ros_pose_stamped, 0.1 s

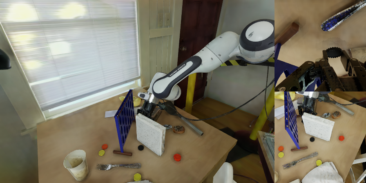R 722 -20 34, 25 47 -85, -87 50 2, 30. Camera 429 522 601, 42 -78 -47, -89 -45 -7
pose: {position: {x: 0.7215, y: -0.0201, z: 0.0341}, orientation: {x: -0.479, y: 0.833, z: 0.145, w: 0.236}}
gripper: {position: 0.0300}

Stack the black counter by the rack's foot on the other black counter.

pose: {position: {x: 0.7002, y: -0.0364, z: 0.0955}, orientation: {x: -0.424, y: 0.884, z: 0.086, w: 0.176}}
gripper: {position: 0.0003}
